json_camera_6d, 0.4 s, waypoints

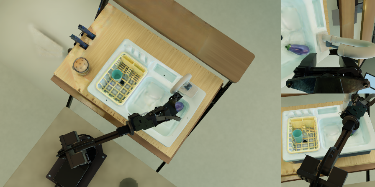R 119 24 1320, 51 -37 78, 50 -60 -62, 49. Camera 1473, 1 -18 -98
{"arm": {"position": [0.119, 0.024, 1.320], "rotation": [-0.695, -0.708, 0.126, 0.503, -0.603, -0.619], "gripper": 0.049}}

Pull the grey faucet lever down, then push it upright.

{"arm": {"position": [0.156, 0.005, 1.328], "rotation": [-0.724, -0.689, 0.036, 0.591, -0.646, -0.483], "gripper": 0.022}}
